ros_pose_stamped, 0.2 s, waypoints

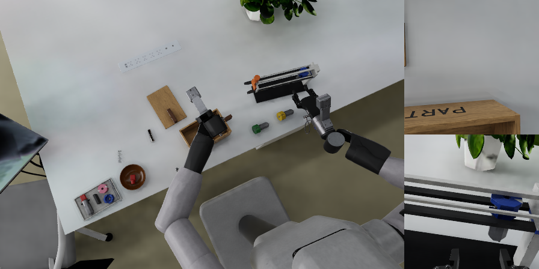R 489 -378 95, 96 -9 -28, -7 -99 8, 44. L 509 9 64, 15 -19 -97, 12 -97 21, 26. Camera 283 172 1120, 20 -9 -98, -41 -91 0
right_pose: {position: {x: 0.4885, y: -0.3778, z: 0.0949}, orientation: {x: 0.800, y: -0.002, z: 0.598, w: 0.054}}
right_gripper: {position: 0.0442}
left_pose: {position: {x: 0.5085, y: 0.0088, z: 0.0640}, orientation: {x: 0.990, y: 0.066, z: 0.069, w: 0.099}}
left_gripper: {position: 0.0264}

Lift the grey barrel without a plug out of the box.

right_pose: {position: {x: 0.4849, y: -0.3613, z: 0.1061}, orientation: {x: 0.818, y: 0.042, z: 0.571, w: 0.048}}
right_gripper: {position: 0.0456}
left_pose: {position: {x: 0.5103, y: 0.0083, z: 0.0953}, orientation: {x: 0.990, y: 0.061, z: 0.074, w: 0.102}}
left_gripper: {position: 0.0117}
